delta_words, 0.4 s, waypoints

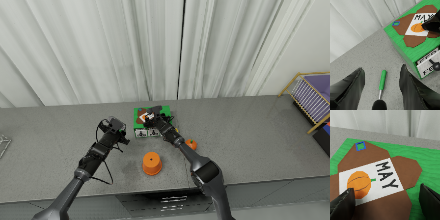R -72 739 602, -40 49 77, 91 10 41, 69. L -219 653 473, 11 47 88, 82 46 -35, 37. Camera 854, 0 75 66, 100 0 0

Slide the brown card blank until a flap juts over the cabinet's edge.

R left 23 down 24 near 4 tipnear 2 close 1 L left 4 down 10 away 18 tipaway 15 cw 12 tipleft 12 close 1
